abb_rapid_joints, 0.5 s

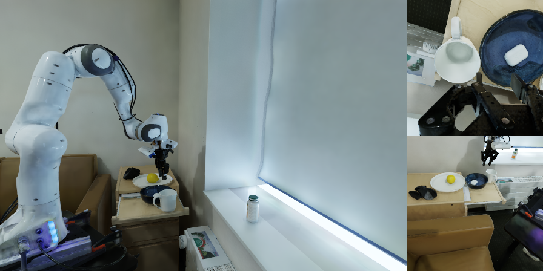R joints 5 18 -1 -130 5 155 16, 564 47 327, 11 6 -99, 30 95 9, 45. Camera -207 -846 709, 78 61 -13, 62 -79 0
MoveAbsJ [5.0,18.1,-1.0,-130.1,5.2,155.3,15.5], vmax, fine, tool0;
g_MoveTo 44.8;

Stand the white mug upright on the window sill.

MoveAbsJ [-1.3,15.9,-5.0,-134.3,8.4,152.3,13.6], vmax, fine, tool0;
g_MoveTo 44.7;
